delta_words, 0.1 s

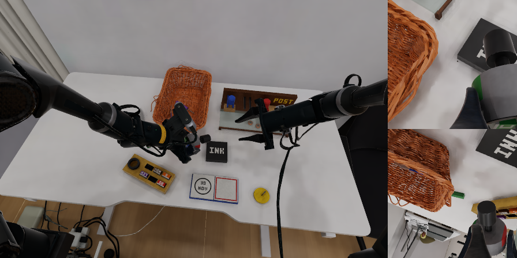R 145 520 345, -73 66 16, 15 38 -91, 49. L -9 555 322, 58 75 32, 46 3 -89, 56. Camera 681, 0 83 56, 100 0 0

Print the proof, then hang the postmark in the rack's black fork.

R left 1 down 4 near 6 tipnear 1 tipleft 1 close 1 L right 58 up 7 away 15 tipaway 9 cw 17 tipright 13 close 13
